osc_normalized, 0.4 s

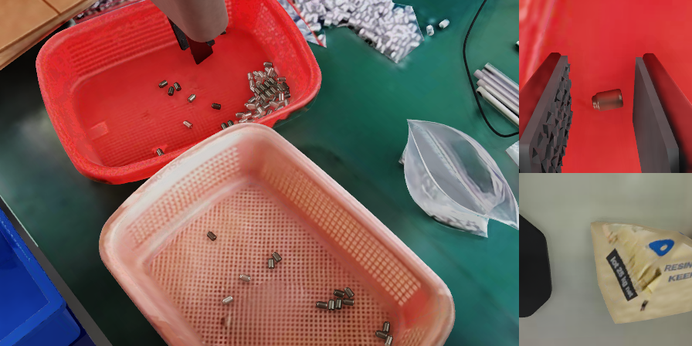R 421 -421 121, -2 -1 -100, -3 -100 1, 82. L 558 278 32, 16 0 -99, 0 -100 0, 21. Camera 293 -164 599, 32 38 -87, 77 -64 -1

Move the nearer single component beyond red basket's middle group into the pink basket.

[0.000, 0.000, 0.000, 0.000, 0.000, 0.000, -0.99, 0.000, 0.000, 0.000, 0.000, 0.000, 0.000, 0.77]
